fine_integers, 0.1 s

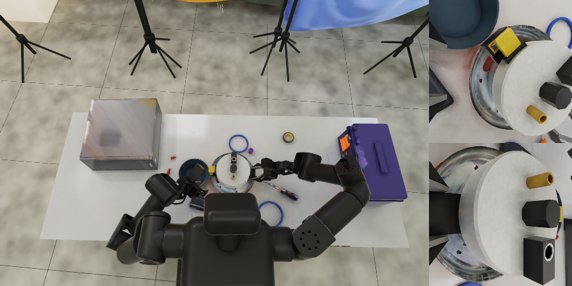R 351 -163 104, 3 70 -71, 100 -4 0, 52. L 258 108 154, 22 -46 -86, -72 -67 18, 53. Camera -19 35 1404, 38 1 -92, 3 -100 0
35091,-16307,10403,-18013,-17333,-7407,5195,25813,10777,15382,25240,-10265,5564,5265

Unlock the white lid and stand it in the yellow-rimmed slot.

35092,-16311,10407,-17999,-17336,-7418,1115,28736,8417,19931,27016,-8118,5495,5368
